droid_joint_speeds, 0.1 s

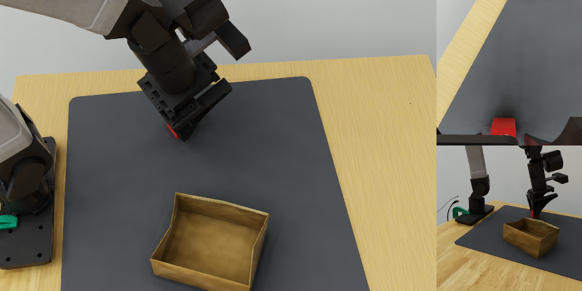R joints 24 79 39 -30 -1 -2, 214 96 23, 29 15 -95, 44 -90 -1, 56. Camera 211 -398 683, 8 56 -83, 99 -14 0

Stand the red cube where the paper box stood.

[0.02, -0.16, 0.17, -0.14, 0.01, 0.01, 0.23]
